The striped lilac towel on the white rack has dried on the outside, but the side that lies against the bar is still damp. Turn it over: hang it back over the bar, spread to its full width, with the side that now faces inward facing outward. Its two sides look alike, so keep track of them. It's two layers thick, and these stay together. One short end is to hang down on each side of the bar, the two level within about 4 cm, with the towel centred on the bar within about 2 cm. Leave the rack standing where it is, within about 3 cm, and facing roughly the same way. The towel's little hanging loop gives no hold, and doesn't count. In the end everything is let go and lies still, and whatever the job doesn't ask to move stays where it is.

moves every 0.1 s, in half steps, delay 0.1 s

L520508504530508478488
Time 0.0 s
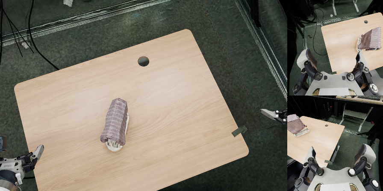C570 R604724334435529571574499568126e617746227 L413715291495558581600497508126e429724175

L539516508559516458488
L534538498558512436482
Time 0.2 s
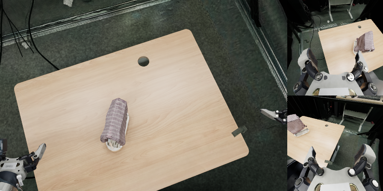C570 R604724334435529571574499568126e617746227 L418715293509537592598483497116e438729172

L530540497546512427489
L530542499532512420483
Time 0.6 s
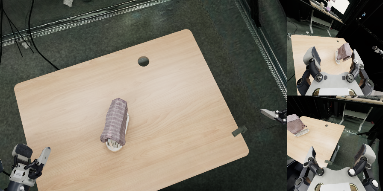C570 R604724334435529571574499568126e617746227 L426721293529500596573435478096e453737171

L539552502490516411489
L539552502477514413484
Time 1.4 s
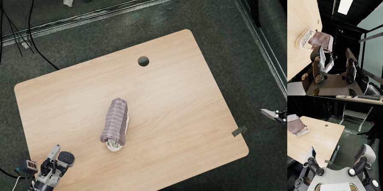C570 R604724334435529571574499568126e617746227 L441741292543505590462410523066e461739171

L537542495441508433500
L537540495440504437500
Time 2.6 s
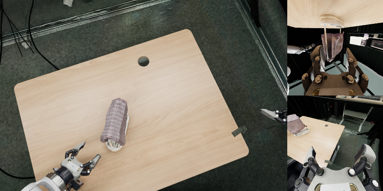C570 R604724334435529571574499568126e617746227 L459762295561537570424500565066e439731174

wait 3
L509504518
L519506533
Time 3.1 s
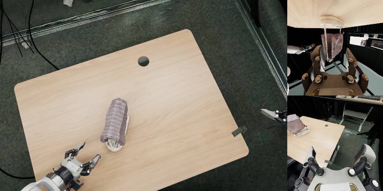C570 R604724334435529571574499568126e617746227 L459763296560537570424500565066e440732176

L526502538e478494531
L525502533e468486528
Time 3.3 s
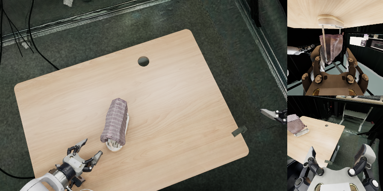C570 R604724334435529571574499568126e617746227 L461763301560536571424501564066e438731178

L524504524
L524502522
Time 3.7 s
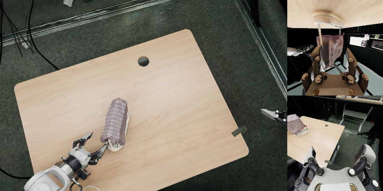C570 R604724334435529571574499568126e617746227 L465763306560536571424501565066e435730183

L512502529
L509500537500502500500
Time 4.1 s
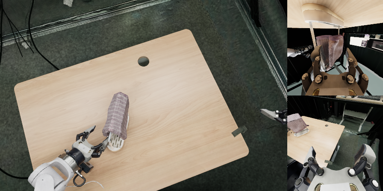C570 R604724334435529571574499568126e617746227 L466764312561537570425499566066e434729189

L479492533512496514500e480486517
L472490523516492522500
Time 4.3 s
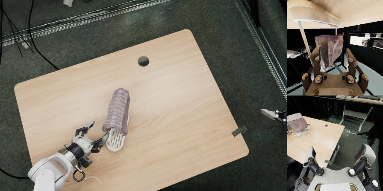C570 R604724334435529571574499568126e617746227 L465763315559537572424495565066e433729191

L471488512521482528500
L473482506526474531500
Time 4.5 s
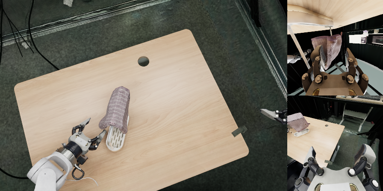C570 R604724334435529571574499568126e617746227 L460762318549537579421480558066e432728190

L478480497529474534495
L478476495530474537495
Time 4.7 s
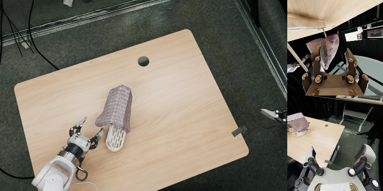C570 R604724334435529571574499568126e617746227 L457760319535534587419463547064e433729185

L487478494530476539488
L497482491530480539491
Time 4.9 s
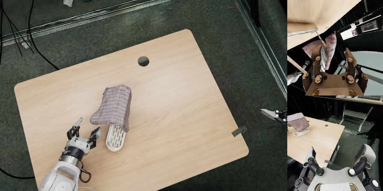C570 R604724334435529571574499568126e617746227 L453758319521528594423446533058e435730182

L509488492526486538472
L513494493524490537476
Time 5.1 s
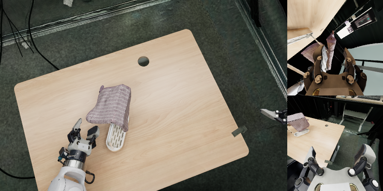C570 R604724334435529571574499568126e617746227 L453756318511521597430432523045e436730180

L516502495516494528460
L519516493510498522467
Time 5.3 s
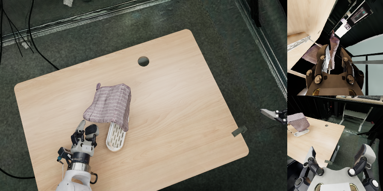C570 R604724334435529571574499568126e617746227 L454756318507515599438423516020e437731179

L512512495505500512480
L507508498
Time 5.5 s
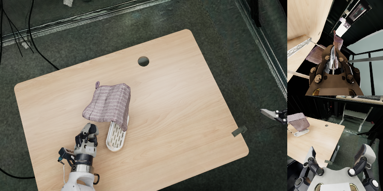C570 R604724334435529571574499568126e617746227 L455757317506513599442420514000e438731179

hold
hold
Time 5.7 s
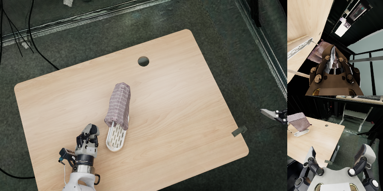C570 R604724334435529571574499568126e617746227 L455757317506513599442420514000e438732179

hold
hold
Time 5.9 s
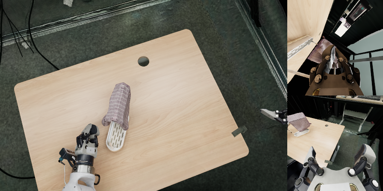C570 R604724334435529571574499568126e617746227 L455757317506513599442420514000e438732179

hold
hold
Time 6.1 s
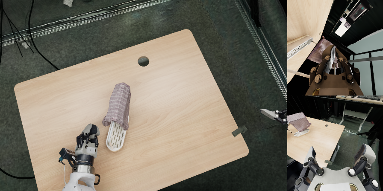C570 R604724334435529571574499568126e617746227 L455757317506513599442420514000e438732179

hold
hold
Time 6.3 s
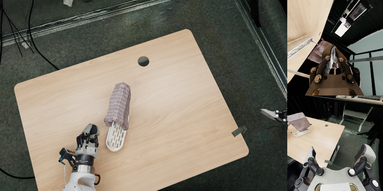C570 R604724334435529571574499568126e617746227 L455757317506513599442420514000e438732179

hold
hold
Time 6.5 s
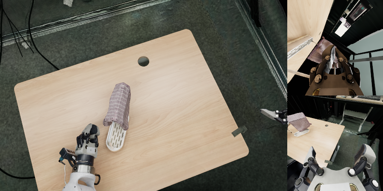C570 R604724334435529571574499568126e617746227 L455757317506513599442420514000e438732179

hold
hold
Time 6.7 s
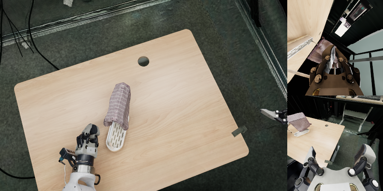C570 R604724334435529571574499568126e617746227 L455757317506513599442420514000e438732179

hold
hold
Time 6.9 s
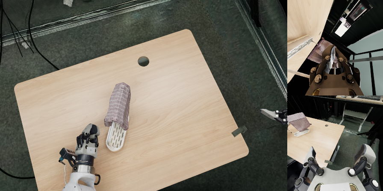C570 R604724334435529571574499568126e616746227 L455757317506513599442420514000e438731179

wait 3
R447514515484500510484 L495500496490504484518
R394528531469502519484 L487502494482508469518
R359530535464498522474e500502525 L478494495481508467532
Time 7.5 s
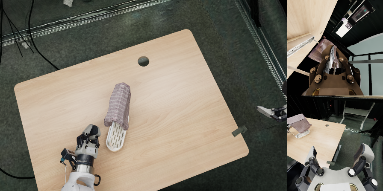C570 R595727337435533569575512565112e615746229 L455758317511520597434429522015e437731179

R359526535464498522482e514494530 L478496495479508468520
R362536532462498520474 L491498495480514471523
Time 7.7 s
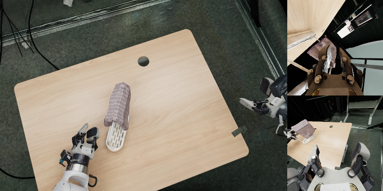C570 R581730341433536564574527562097e615747233 L454759316518526595426440530033e435729178

R359532533464498522483 L497502497479516472514
R359528535464498522474e479502565 L503510497477518474520
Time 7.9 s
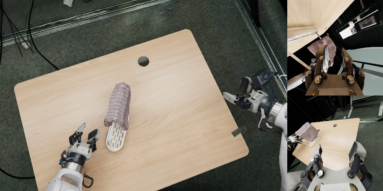C570 R568734345430539560571541557081e613747238 L455760315527531591422451540045e433728179

R361528536464498522482e476498568 L505510497479520474514
R365534535464498520474 L509510499478518476514
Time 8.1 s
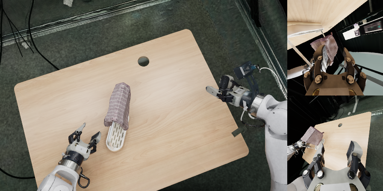C570 R554737348427541554568554550065e610747244 L457761314538535586422463550057e431727182

R363532536464498522483 L513510500478516478508
R363528536463500524475 L521506500477516480500
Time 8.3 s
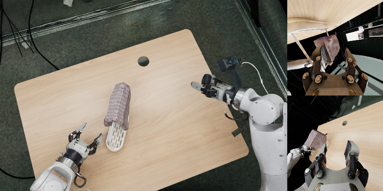C570 R541741352424542549563565542050e604747251 L459762313546539580422475558064e430727185

R363528536463500524483 L527506502477516480500
R363528536463500524474 L530504505480514483500
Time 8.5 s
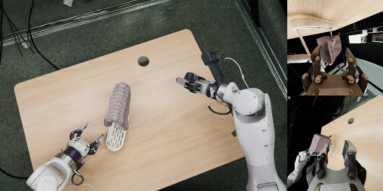C570 R527744356420542544557576532035e595747257 L462763313554542573425486564065e430727189

R364530539462500521482e414476559 L525504506483510486500
R367530536462500520478e417470558 L522502509488506490500
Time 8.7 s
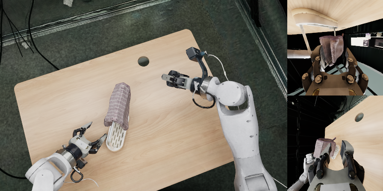C570 R514748359417541539551584520019e586745262 L465763314559543568427494568065e430727192

R370530532464498520486 L519504512492502493500
R381530519467496517494 L517502512495500494500
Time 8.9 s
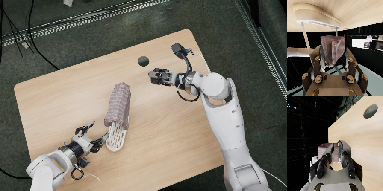C570 R501751363414539533544589509004e578741267 L466764315561544566427498568065e431727194

R393532508469494513500 L515502511e489490513
R408530498474492509500 L512502510498498499500e486488510
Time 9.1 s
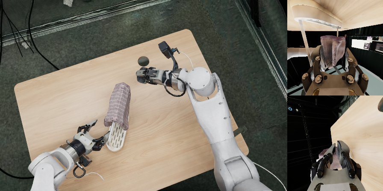C570 R490755364412538527540592500002e572737272 L468763316562542566427500568065e430727196

R421528492479490506500 L508504509497498501500
R443520488488492505500 L505500506
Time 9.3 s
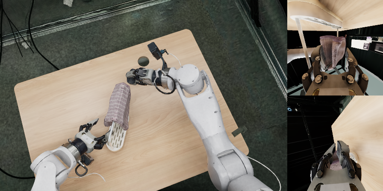C570 R482758363410538522538592494002e567734275 L469764317561544566426500567065e430726196

R458514487493496502500 L503498503
R476508484
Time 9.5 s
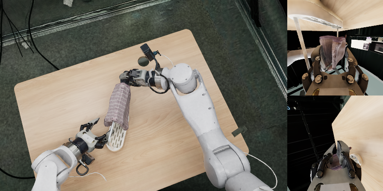C570 R478759362410538519537592493002e565732276 L469764317561544566426500567065e430726197

R485502483
R495502490 Le490492499
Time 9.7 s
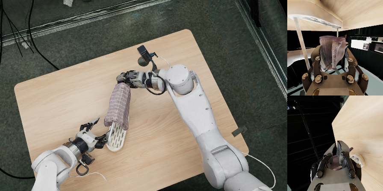C570 R476759360409538519537593492002e564732275 L469764317561544566426500567065e430726197

R497502495 Le490492499
hold
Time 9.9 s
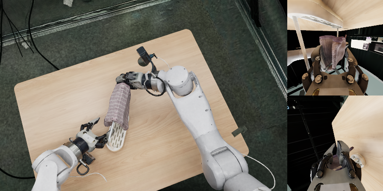C570 R476759360409538519537593492002e564732275 L469764317561544566426500567065e429726197

hold
hold
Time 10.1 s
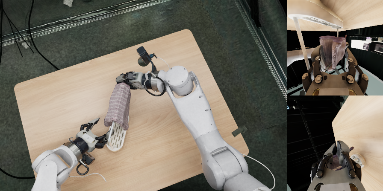C570 R476759360409538519537593492002e564732275 L469764317561544566426500567065e429725197

L501500504500496500500
L503500509500492500500
L508500509500492500500
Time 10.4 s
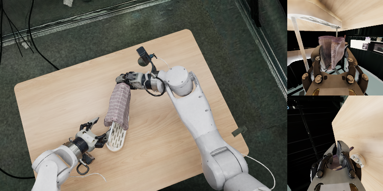C570 R476759359409538519537593492002e564732275 L469764318558544568424500565065e429726197

L510498509501492498500
L506498508
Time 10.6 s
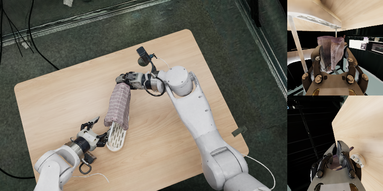C570 R476759359409538519537593492002e564732275 L470764319557544570422500563065e430726197

L506498508500494500500
L503500511500492500500
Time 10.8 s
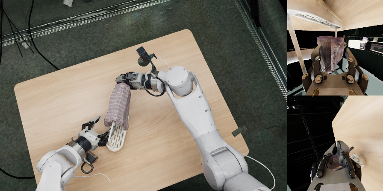C570 R476759359409538519537592492002e564732275 L470764320555544571421500561065e431727197

L507498513500494500500
L505498512500492500500
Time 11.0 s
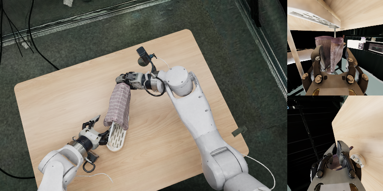C570 R476759359409538519537592492002e564732275 L470764321554544572420500560065e431727197

L503496509
L504498508501496498500
